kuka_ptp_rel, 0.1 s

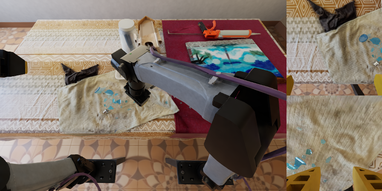R joints 44 114 93 -66 0 86, 282 40 91, 3 4 -100, -68 -73 -5, 33. L joints 40 90 109 -87 17 36, 276 400 304, 46 1 -89, 1 -100 -1, 93. Camera 69 8 552, 45 1 -89, 1 -100 -1

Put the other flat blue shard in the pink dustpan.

R: PTP_REL {A1 2.17, A2 4.35, A3 5.75, A4 -1.13, A5 0.00, A6 2.27}
R: GRIP(33.7)
